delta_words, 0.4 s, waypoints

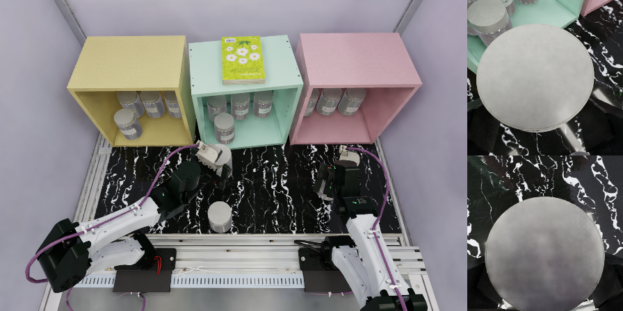R 330 864 372, 20 69 70, 97 -1 -26, 81. L -54 794 416, 54 29 79, 82 1 -57, 81. Camera 974, -1 87 49, 100 1 0

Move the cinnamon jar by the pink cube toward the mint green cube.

R left 55 up 23 away 39 tipaway 3 ccw 13 close 31 L left 66 down 1 away 29 ccw 6 close 31
